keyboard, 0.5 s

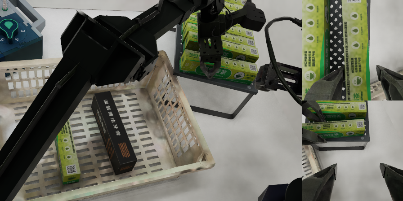R 374 446 415, 6 79 61, 100 0 -10, 69. L 286 547 537, 39 91 -9, -6 -8 -100, 49. Camera 713, 21 78 58, 97 -26 0

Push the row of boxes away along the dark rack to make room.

R> a24 f48 w33 k3 q1 j1 L> a8 r52 w3 l3 z6
